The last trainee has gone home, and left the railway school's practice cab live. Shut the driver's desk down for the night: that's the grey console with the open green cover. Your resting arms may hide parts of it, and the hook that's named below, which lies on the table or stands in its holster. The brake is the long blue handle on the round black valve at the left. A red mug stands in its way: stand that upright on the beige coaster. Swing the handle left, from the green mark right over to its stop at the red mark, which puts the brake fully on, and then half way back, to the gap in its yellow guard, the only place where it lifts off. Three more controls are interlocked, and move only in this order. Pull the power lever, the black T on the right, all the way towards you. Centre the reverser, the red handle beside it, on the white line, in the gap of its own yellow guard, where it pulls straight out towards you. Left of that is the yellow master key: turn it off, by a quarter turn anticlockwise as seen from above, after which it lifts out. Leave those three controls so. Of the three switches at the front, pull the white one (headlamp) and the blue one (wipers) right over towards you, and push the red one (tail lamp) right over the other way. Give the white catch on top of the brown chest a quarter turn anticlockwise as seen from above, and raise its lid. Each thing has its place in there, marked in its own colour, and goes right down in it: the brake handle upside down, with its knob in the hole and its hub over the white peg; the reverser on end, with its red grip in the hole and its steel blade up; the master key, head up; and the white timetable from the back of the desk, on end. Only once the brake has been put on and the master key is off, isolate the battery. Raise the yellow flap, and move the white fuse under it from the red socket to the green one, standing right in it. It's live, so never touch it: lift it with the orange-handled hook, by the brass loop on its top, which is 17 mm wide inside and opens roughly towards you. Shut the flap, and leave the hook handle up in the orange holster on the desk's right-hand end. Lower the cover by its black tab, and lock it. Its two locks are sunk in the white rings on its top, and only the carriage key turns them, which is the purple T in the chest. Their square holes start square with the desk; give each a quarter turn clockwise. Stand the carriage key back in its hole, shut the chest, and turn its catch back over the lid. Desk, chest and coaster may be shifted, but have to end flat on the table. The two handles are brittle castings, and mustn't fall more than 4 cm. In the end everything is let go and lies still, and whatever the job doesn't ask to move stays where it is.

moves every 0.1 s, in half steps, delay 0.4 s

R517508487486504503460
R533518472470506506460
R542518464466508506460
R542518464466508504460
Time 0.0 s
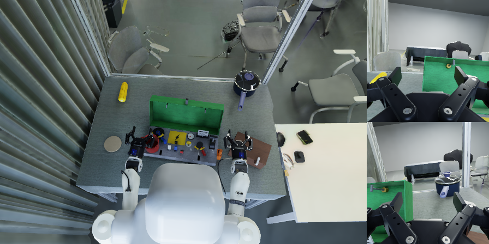C562 R573764383506496600599512494088e556763263 L446762387516489598402510518089e438764266

R540518464466508504460e535494482
R540516464468508506468e539494486
R540518466466506504485
R542518466466508506500
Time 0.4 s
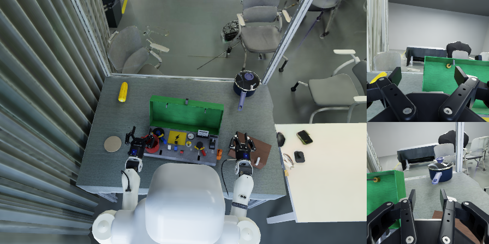C562 R579768377510517598598514487040e557763260 L446762387516489598402510518089e438764266

R542514468468508506500
R540512468468508506500
R540512468466508504500
R540510470468506504500
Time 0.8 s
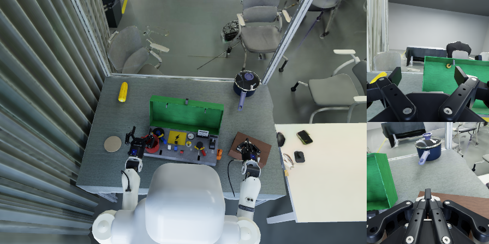C562 R587773370514543589597514478000e563761258 L446762387516489598402510518089e438764266

R542510470468506506500
R542514468466508506500
R542514470466508504500
R542514470468508504500
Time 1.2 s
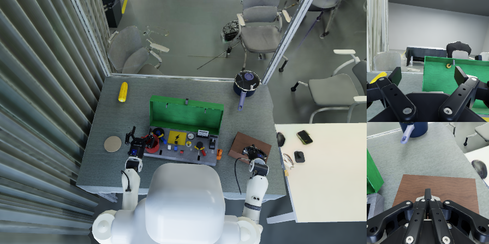C562 R595777362516565574595511469000e569760260 L446762387516489598402510518089e438764266

R542514470468508506500
R542516468466508506500
R539512474470508504500e549468517
R531510478474506503500e551468511
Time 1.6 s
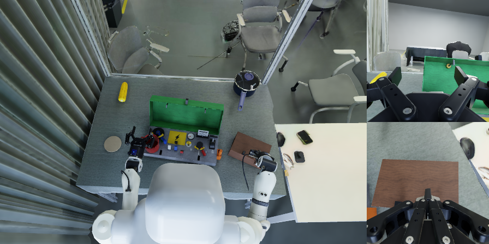C562 R603781355516582555592507462000e577756265 L446762387516489598402510518089e438764266

R521504487486502501500
R508498498
hold
hold
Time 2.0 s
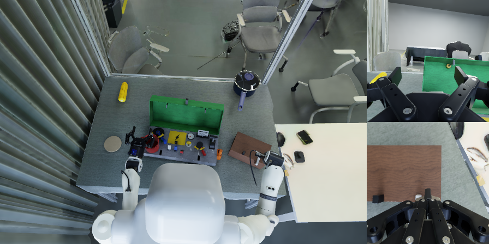C562 R610785348515593534590501456000e584752269 L446762387516489598402510518089e438764266

R498518502
R494536502
R484536503
R480522507e506496500
R473508515e510492505
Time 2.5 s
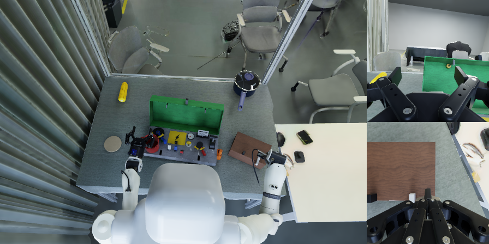C562 R612785348515594530590500456000e587750269 L446762387516489598402510518089e438764266

R475500515
R469498518
R467500516
R468500510
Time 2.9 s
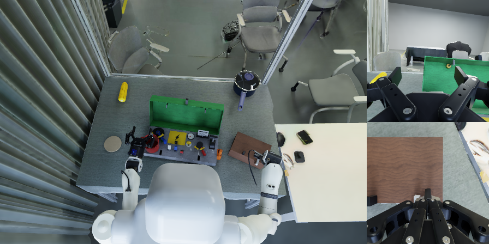C562 R609791349515594530590500456000e586750269 L446762387516489598402510518089e438764266

R470500502e512494497
R475500491e519490487
R489500483
R493502488
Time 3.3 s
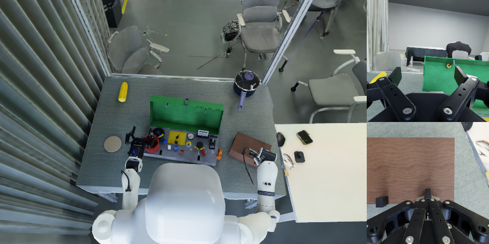C562 R604791352515594530590500456000e585750271 L446762387516489598402510518089e438764266

R498502494
R496482506
R493460516
R481460527508500496540e521480517
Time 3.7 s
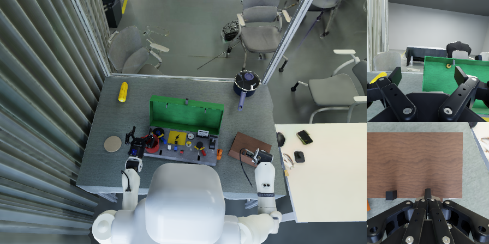C562 R599790351515594531590500456000e587750270 L446762387516489598402510518089e438764266

R471474528512500493540e517486509
R457488522514498491533
R445492527520498491514
R443500521516498495500
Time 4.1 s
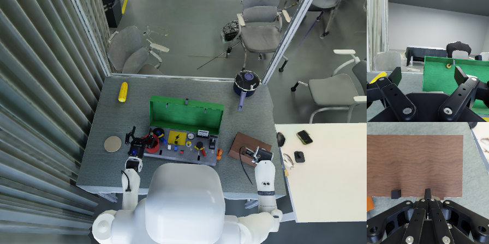C562 R598786352515594530589500455005e587749271 L446762387516489598402510518089e438764266

R453502515512498495500e488508503
R474500509508500498500e498500502
R494498504
R502496502
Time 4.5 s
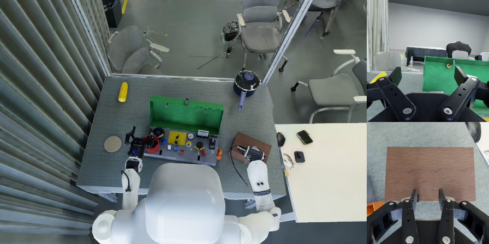C562 R589783357521589541590499456042e587749272 L446762387516489598402510518089e438764266

hold
hold
hold
hold
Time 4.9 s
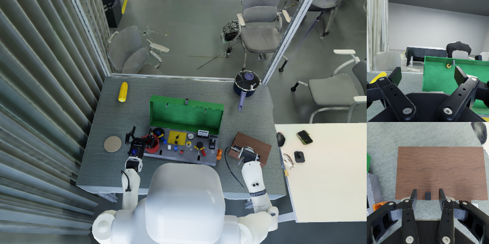C562 R585784358522587544590500456042e585750272 L446762387516489598402510518089e438764266

R500514502
R500528502504500498500
R496542496
R496544494502500498500 Le466498500
R496528496500500500468 Le466498500
R496514494498500500468
R498504496498500500478
R498504498498500500495
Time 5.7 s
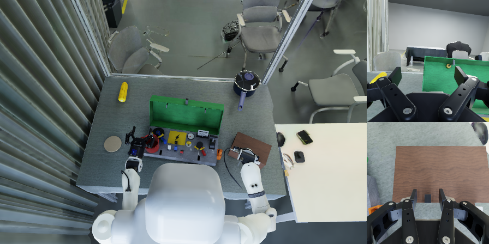C562 R585788359524585547589500455042e584751270 L446762387516489598402511517089e438764266

R498504498
R498504498
R498504498
R500476506
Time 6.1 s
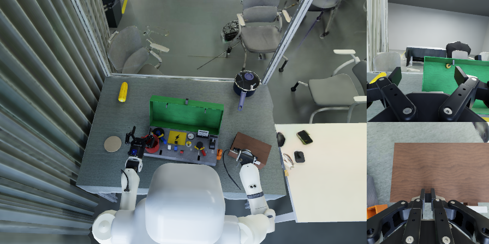C562 R585790359524585547589500455013e583752269 L446762387517489598402510518089e435764266

R505446514
R516426531
R520426539 Le476498501
R522436543 Le472496502
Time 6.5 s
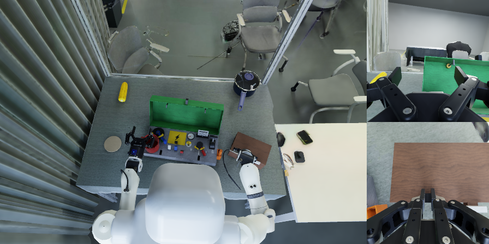C562 R585790359524585546589499455013e583752270 L446762387516489598402510518089e434764266

R522444543
R515466527504500500514
R509484512504500500514e512488507
R504498500500500500510e510492499
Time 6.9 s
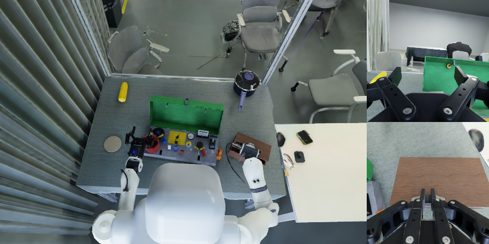C562 R587779363523586545589499455013e586748276 L446762387516489598402511517089e432764266

R506496502
R502496502
hold
hold
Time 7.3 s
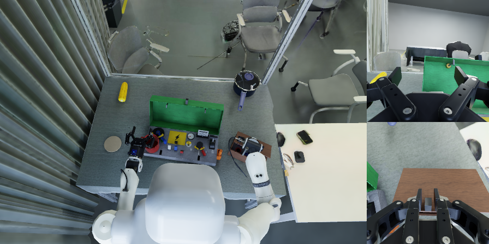C562 R589773368523585547590500455025e588745281 L446762386516489598402510518089e431764266

R493484482 L512506491484502505460
R482468463 L523512483468502510460
R482486457 L529512476466504510465
R484506463 L531512476466504510485e482498497
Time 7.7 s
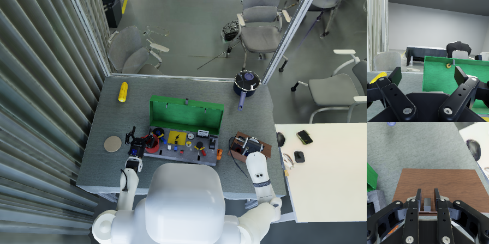C562 R589773368523585546590500455026e589745280 L446762387516489598402510518089e430764266

R484530461 L529512476465504512495e478496507
R484542459 L531508478467504512500
R489544473 L529506480467504512500
R497540490 L531508480466504510500
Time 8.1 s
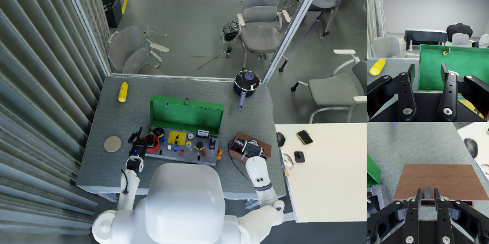C562 R586769362523585547589500455026e590745277 L451765383518511598402508517046e430764265

R507532512 L529506482466504510500
R513526523 L531506482466504510500e498492546
R513506527 L527504485466504510500e497490552
R513492525 L523508485467504512500
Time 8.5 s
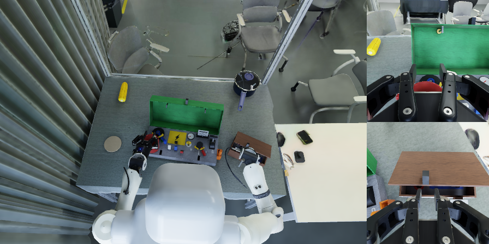C562 R584776356523585547590500455026e589747271 L456768378519539590402504518043e428763268

R516470535 L520510491468502510500
R520456543 L518516493466502510500
R527448555 L510520495464500510500e499478562
R531452560 L506522500464500508500e493474564
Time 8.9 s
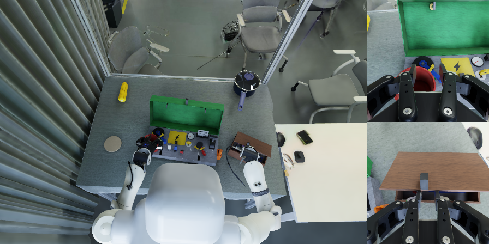C562 R587780360523586546590500456026e588748273 L462771373517563576402502520043e429762277

R534460568 L500524502466502510500
R534470572e507456560 L500526502466500510500
R532484572e501458558 L502514502480500505500
R538490572 L481498511496500508500
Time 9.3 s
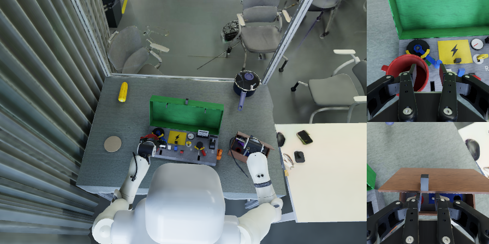C562 R591772369523586546590500456026e589743282 L465775371513582556402501520043e430758288

R527502563 Le477484513
R519508553 Le473482515
R494490500 L494500502
R471468453
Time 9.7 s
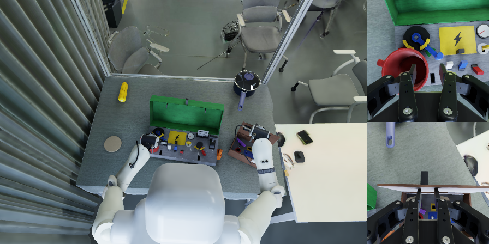C562 R598768383523586546590500455026e589736293 L465779371509591541402501521043e423751300

R473470441
R479476447 Le471478516
R484482459e532492468 Le465472520
R488486467e533486476 L492496506
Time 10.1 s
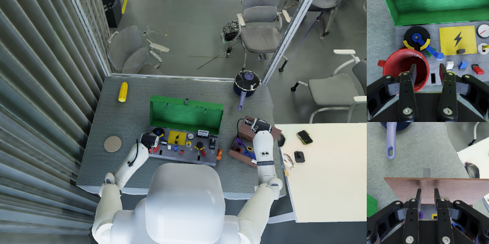C562 R599767387523585547589500455026e588733298 L465779371509591541402500521043e420748302

R497492480
R498500494
R498504498
hold
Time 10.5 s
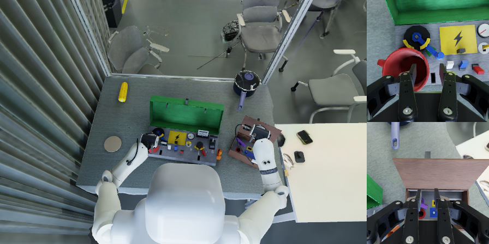C562 R595761378523585547589501455026e593734291 L465779371509591540402500521043e418746304

hold
hold
hold
hold
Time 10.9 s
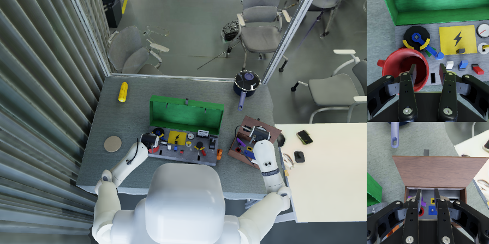C562 R595761376523585547590500455026e595733290 L465779371509591540402500521043e417746304

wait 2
R486498495491500513508 L500524498
R473496487481500525508 L498546498
R472486492480500529506 L500554494
R472484492480500529500e519454525 L502544494e496502494
R472484492480500529500e529438522 L504524494500500500460e490494503
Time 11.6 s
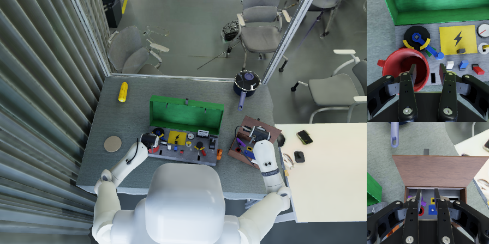C562 R594761376522587545590501455027e595733290 L465780371509591541402500521043e417746304

R485482491479502525500 L498506500500500502460
R479482491479502527500 L496476502500500500471
R473484489478502529500 L492454502500498500491
R473482487479502527500 L476458509502494500492
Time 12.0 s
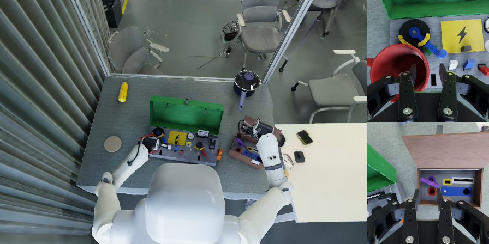C562 R586761372500596530588514455034e596727295 L465789371509591540402501521036e417747302

R469480486479502527500 L461474516504490500492e468476510
R463480480477504527500 L433490518502482500492e458478500
R461480478477504527500 L413492523502478502492
R457478474477506527500 L397496526500474500492
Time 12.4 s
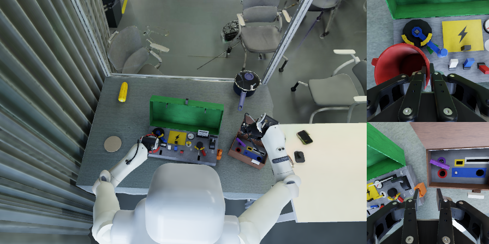C562 R579759369479597513584525451034e599718299 L463784371508591540402500519009e414745303

R452476473477508525500 L391500524500472500492
R444476467477508525500 L389500526500472500492
R438474463477508527500 L391500524500472500492
R432474460477508527500 L389500524500472502492
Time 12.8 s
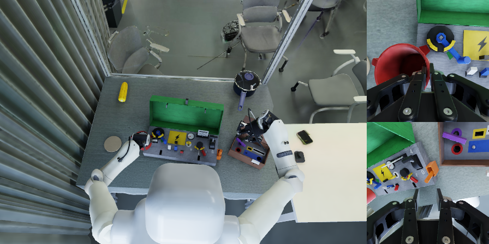C562 R570755364458591497576534445034e600711301 L449782375503591541400500506009e407741303

R430476456477510525500 L391500524500472500492
R432474458477510523500 L397512522500476500492
R428470458475512525500e516438499 L403524521500478500492
R426472460471512526500e506460504 L429540512500486500492
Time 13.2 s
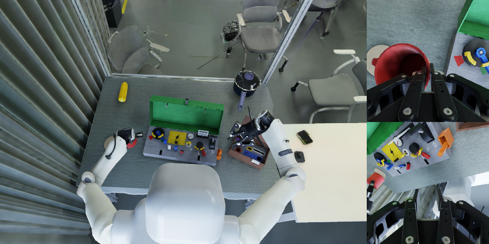C562 R556750357439578485564538434034e601708301 L427782380495591541401500486009e401738301

R428474466471512526500 L450550505
R435482475475510523500 L472550498
R437486477475508525500 L480540497
R439492481473508525500 L492520500
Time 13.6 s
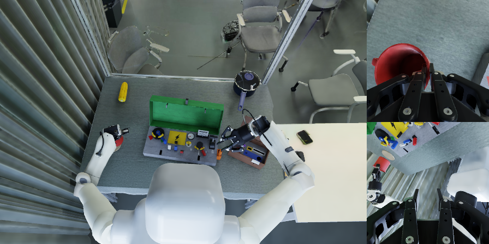C562 R541745348424561478552537423034e604701301 L407786384488591540405500470009e398737300

R439492485473508525500 L498506498
R441494491475506525500e481514517
R446496497475506525500e477510521
R450496501473508523500
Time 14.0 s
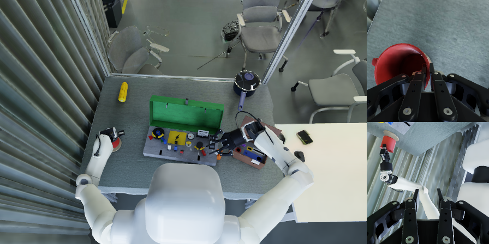C562 R527741343412540474539529413034e602702302 L400794385487591540405500469009e399738299

R448496503473508523500
R448502501473508523500
R448500501473508525500e469522522
R452502501475506523500e469514522
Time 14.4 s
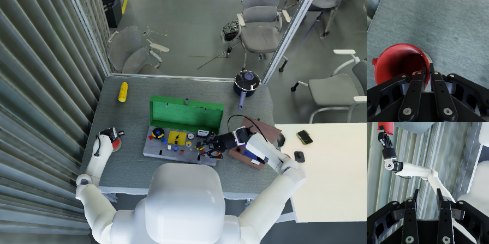C562 R515739341405517473529518406034e598706305 L400794384487591539405500469009e399738299

R458500502479504519500
R476498501489502511500
R492504498
hold
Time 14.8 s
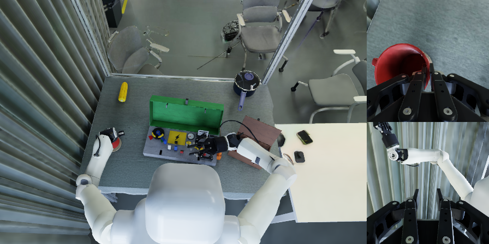C562 R504738342403493478522503402034e593712308 L400794384487591540405500469009e399739299

hold
hold
hold
L500514502
